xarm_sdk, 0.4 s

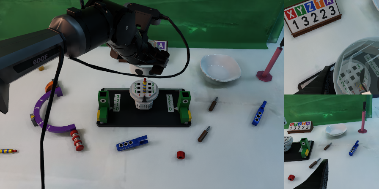R 187 -285 173, 97 7 -22, 4 -99 -11, 100. L 469 17 154, 51 -29 -81, -47 -88 1, 80. Camera 17 30 537, 67 -1 -75, 1 -100 3
right.set_servo_cartesian([186.5, -284.8, 173.4, -153.2, -75.9, -23.6])
right.set_gripper_position(850)
left.set_servo_cartesian([469.2, 17.0, 154.1, 179.3, -36.0, -27.9])
left.set_gripper_position(680)

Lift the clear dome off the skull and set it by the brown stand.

right.set_servo_cartesian([219.8, -253.0, 227.9, -139.1, -76.7, -30.3])
right.set_gripper_position(224)
left.set_servo_cartesian([524.0, 48.0, 140.9, 179.2, -39.0, -22.4])
left.set_gripper_position(581)
